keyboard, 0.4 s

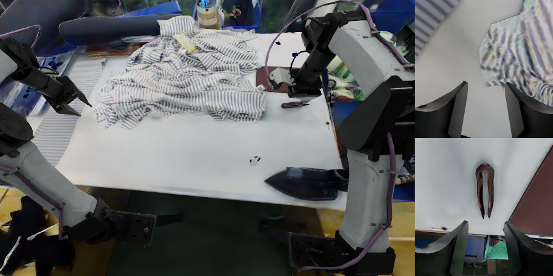R 308 504 385, -7 100 0, -6 -1 100, 48. L -510 490 360, -6 98 20, 73 -10 67, 50. Camera 566, -6 91 41, 100 7 0

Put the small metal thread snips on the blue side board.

R> x1
